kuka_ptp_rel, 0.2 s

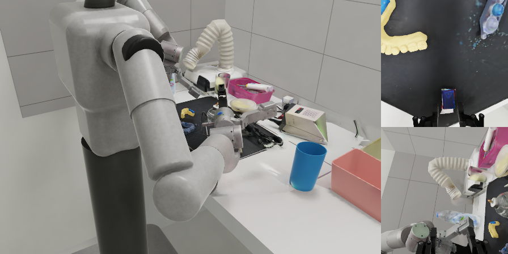R joints -13 52 -26 -119 114 14 17, 352 -55 193, 56 83 4, 17 -6 -98, 45. L joints -111 43 141 -116 -137 58 36, 251 249 32, -20 17 -96, -66 -75 0, 28. Camera -266 -888 638, 45 75 -48, 86 -51 0

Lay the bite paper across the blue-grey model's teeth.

R: GRIP(46.1)
L: PTP_REL {A1 2.65, A2 0.77, A3 -2.10, A4 0.51, A5 0.49, A6 0.73, A7 1.69}
L: GRIP(29.0)
